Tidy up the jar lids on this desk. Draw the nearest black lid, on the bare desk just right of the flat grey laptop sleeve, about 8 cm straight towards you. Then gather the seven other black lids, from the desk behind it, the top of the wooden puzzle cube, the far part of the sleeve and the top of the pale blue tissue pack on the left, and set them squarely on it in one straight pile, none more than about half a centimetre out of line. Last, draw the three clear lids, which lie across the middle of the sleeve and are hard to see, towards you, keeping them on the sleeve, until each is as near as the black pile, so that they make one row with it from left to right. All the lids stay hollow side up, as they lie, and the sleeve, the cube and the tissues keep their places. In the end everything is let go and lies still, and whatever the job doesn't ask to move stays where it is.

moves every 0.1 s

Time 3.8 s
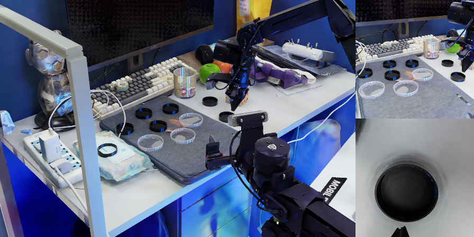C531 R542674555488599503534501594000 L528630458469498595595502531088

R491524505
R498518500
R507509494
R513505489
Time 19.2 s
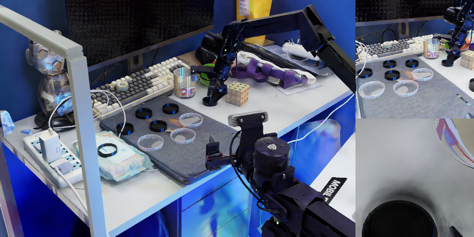C531 R526679584470595496497503600067 L528630458469498595595502531088

R500504501501500500490
R500502500501500500490
R500501500501501500494
hold
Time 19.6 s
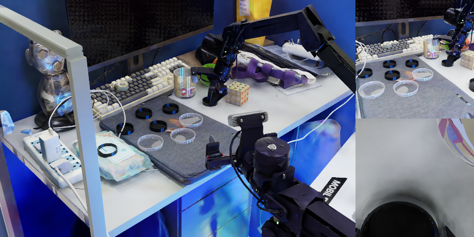C531 R526680584470595496497503600058 L528630458469498595595502531088

hold
hold
R500499501500500500491
R500499501500500500491
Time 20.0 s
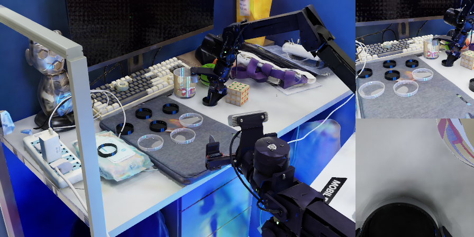C531 R526680584470595497498502600054 L528630458469498595595502531088

R500499500500500500495
R501499500500500500495
R501499500500500500495
R503487499500500500488
R505475497
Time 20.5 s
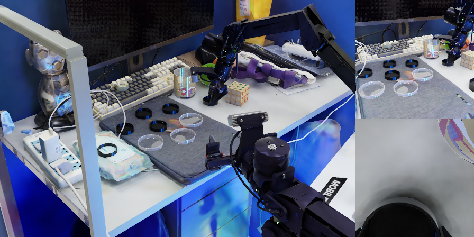C531 R527678583471596497498503600053 L528630458469498595595502531088

R510458493
R514448489
R521448481500503500490
R526452474500505499490
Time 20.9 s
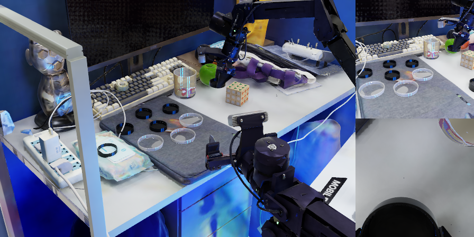C531 R533659579470595498500502600053 L528630458469498595595502531088

R526470470499506499490
R525486470499506499490
R524494471500507499490
R513496483501505500490
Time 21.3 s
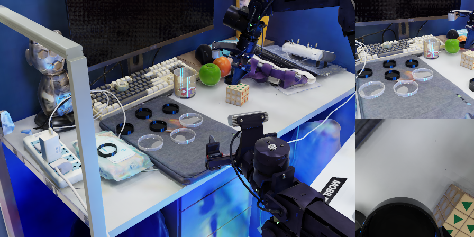C531 R543652567471596500506502600053 L528630458469498595595502531088

R511500483501506501490
R517509479500507501490
R521510473500508500490
R511505483501505501490
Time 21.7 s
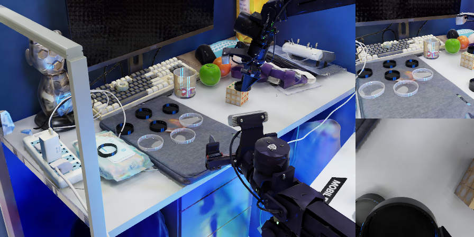C531 R550654559472596502513502599053 L528630458469498595595502531088

R510510485501506501490
R514518482501507501490
R517520478500507500490
R510513485500505501490
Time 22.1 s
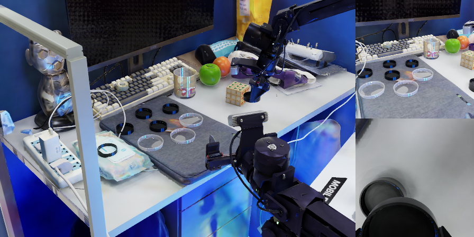C531 R556660551472596504520502598053 L528630458469498595595502531088

R507512490501505502490
R506513491501505501490
R506514490501504500490
R505511493501504501490
